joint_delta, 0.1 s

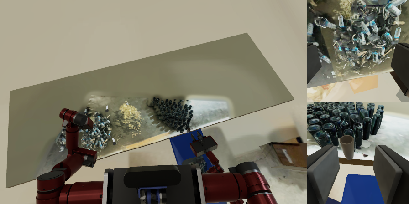R joints 66 -86 61 105 -35 -24 -151, 315 -305 72, 83 27 -49, 31 -95 1, 37. L joints -114 -90 106 -117 -10 139 -23, 379 426 160, 1 -1 -100, 0 -100 1, 78. Camera 30 -2 1269, 42 -2 -91, -6 -100 0

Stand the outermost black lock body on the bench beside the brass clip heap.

R522511471479494488528499
